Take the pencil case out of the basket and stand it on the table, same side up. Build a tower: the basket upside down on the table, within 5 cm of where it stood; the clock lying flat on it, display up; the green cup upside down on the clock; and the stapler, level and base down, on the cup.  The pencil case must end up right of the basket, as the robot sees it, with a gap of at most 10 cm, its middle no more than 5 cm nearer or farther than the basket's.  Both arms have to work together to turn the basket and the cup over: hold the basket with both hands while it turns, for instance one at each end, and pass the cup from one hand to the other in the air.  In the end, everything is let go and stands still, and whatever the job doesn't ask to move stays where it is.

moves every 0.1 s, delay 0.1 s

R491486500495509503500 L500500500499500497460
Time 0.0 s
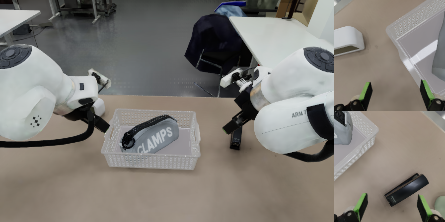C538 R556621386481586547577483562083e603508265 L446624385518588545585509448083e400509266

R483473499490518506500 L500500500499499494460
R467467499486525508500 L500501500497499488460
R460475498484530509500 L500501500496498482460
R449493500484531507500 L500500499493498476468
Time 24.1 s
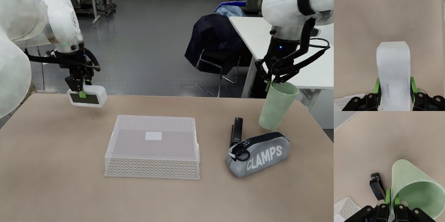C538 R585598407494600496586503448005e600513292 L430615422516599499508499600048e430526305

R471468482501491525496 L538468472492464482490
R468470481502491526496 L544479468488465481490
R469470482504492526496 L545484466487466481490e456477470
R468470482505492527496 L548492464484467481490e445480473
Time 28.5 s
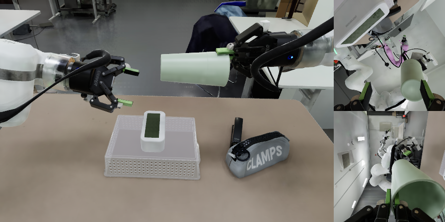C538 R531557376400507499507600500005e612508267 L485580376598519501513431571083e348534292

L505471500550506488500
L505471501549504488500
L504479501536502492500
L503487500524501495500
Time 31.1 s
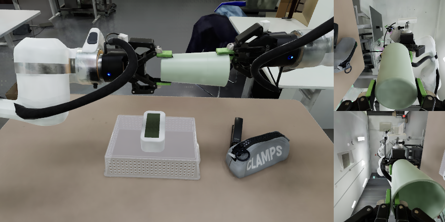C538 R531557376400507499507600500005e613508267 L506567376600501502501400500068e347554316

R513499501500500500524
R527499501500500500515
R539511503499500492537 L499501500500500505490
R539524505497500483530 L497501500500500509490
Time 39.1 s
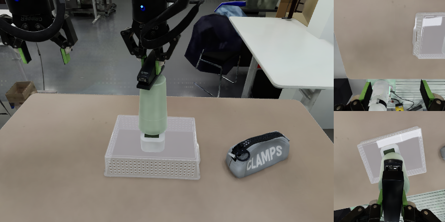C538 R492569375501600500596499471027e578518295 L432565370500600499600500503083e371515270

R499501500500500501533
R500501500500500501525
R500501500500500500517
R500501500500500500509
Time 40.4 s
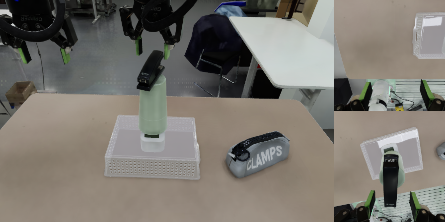C538 R494558374500600500596500471060e579518294 L432565370500600499600500503083e371515270

R556492488
R560494484
R561497484
R559497486
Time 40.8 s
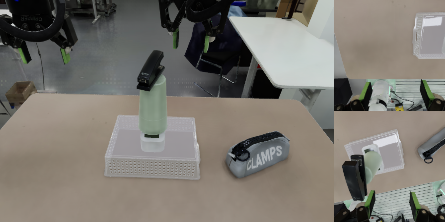C538 R518553369501600500596499471060e591511282 L432565370500600499600500503083e371515270

R543498490
R528499493
R510501497
R503501499
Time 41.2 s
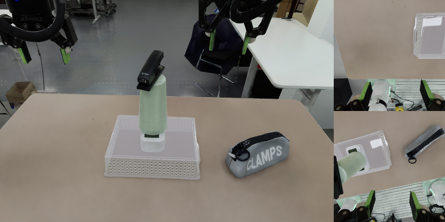C538 R534552365500600500596500471060e600508271 L432565370500600499600500503083e371515270

hold
hold
hold
hold
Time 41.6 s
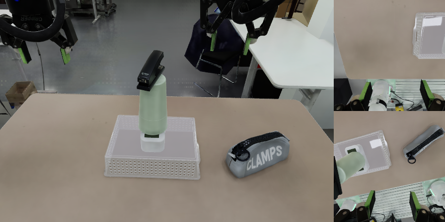C538 R534552365500600500596500471060e600508270 L432565370500600499600500503083e371515270

hold
hold
hold
hold
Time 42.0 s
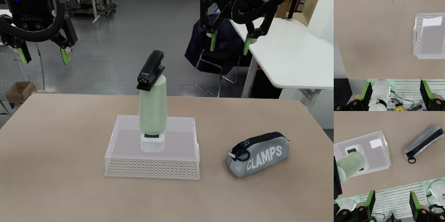C538 R534552365500600500596500471060e600508270 L432565370500600499600500503083e371515270

hold
hold
hold
hold
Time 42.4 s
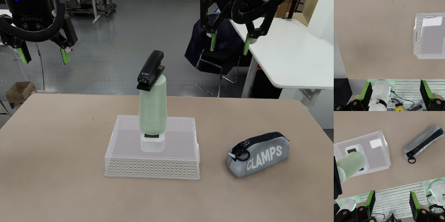C538 R534552365500600500596500471060e600508270 L432565370500600499600500503083e371515270

done
